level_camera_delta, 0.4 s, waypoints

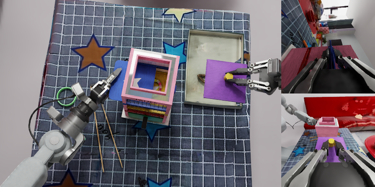R 242 846 282, -90 41 13, 14 0 99, 20. L -67 962 338, 64 0 77, 0 -100 0, 14. Camera 1155, 0 96 27, 100 0 0

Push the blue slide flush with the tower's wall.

R500500500500500500480 L472500487499498500501
